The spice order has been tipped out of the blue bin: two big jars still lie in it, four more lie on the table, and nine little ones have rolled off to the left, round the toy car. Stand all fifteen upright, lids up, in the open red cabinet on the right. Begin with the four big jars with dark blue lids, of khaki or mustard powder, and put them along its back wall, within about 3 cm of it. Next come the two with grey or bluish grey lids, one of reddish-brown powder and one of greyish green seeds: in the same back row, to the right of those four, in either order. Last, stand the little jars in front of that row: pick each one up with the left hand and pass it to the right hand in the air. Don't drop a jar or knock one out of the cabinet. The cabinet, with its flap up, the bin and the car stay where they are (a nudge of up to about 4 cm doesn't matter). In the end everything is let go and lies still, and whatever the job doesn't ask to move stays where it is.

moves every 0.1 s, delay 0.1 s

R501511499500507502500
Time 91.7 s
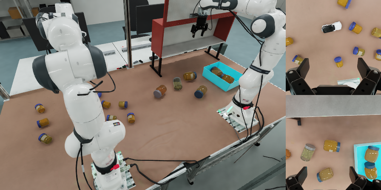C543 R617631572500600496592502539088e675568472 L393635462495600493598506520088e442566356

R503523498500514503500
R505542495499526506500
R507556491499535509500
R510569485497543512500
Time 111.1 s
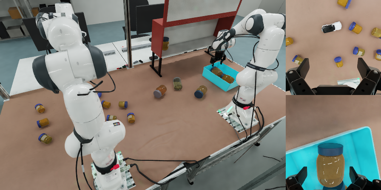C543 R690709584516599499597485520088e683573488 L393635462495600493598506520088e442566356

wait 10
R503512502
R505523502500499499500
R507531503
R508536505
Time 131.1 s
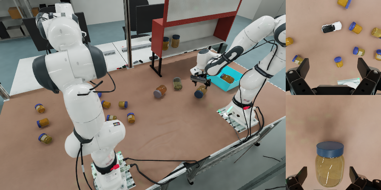C543 R627712500521598501422516561088e680565446 L393635462495600493598506520088e442566356

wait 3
R501505499
R502510499
R503519499
R505527497499501500500
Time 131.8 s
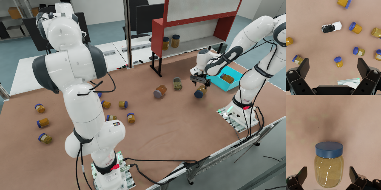C543 R626713501521598502422515561088e679565447 L393635462495600493598506520088e442566356

R506530496
R507531494
R506527494
R506524494
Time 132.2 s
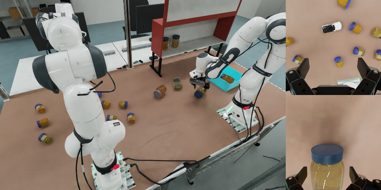C543 R627721501521598502423516561088e675565454 L393635462495600493598506520088e442566356

R506519495
R506516496
R505513497
R505512497
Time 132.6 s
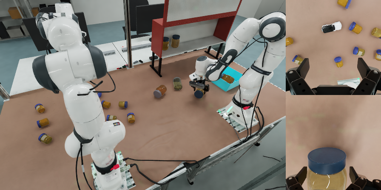C543 R628727500521598501423516561088e671566461 L393635462495600493598506520088e442566356

R504510497
R504508497
R504506498
R504504498
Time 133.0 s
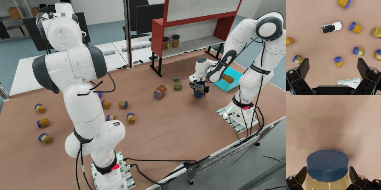C543 R628730499521598501423516561088e669567464 L393635462495600493598506520088e442566356

R503502499
R503501500
R503501500
R503501500
